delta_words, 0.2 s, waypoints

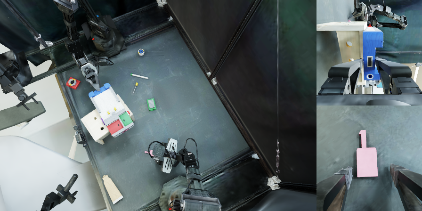R -5 1021 78, -64 75 18, 26 -1 96, 47. L -277 895 356, 56 2 -83, 2 -100 -1, 22. Camera 1037, 0 95 30, 100 0 0

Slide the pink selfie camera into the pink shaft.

R left 3 down 6 near 11 tipnear 2 tipleft 1 close 1 L down 2 away 2 tipaway 1 tipright 1 close 22
